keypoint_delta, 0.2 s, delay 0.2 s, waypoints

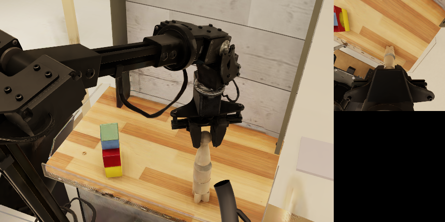R 56 445 414, 0 100 0, 99 0 14, 19. Camera 599, 0 69 73, 100 0 0

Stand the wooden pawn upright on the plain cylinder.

R501507499518499505481499500
